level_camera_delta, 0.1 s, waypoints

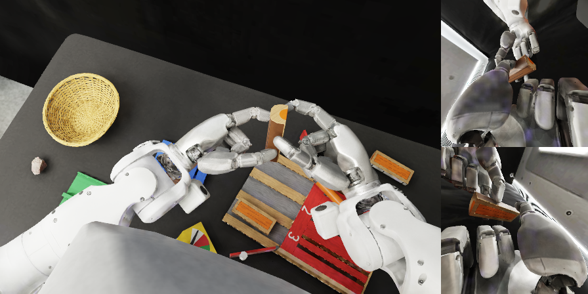R 94 509 225, -95 -17 26, -19 -32 -93, 50, tips -49 -67 197, -47 -128 196, -21 -78 98, -2 -81 93, 17 -87 81. L 84 546 218, 97 -8 -23, 25 27 93, 36, tips -47 77 196, -45 123 195, -19 78 100, 0 81 94, 19 84 83. Camera 842, 0 93 36, 100 0 0

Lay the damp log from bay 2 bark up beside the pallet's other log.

R521488500500500500503t500499500i500501500 L500499500500501500482
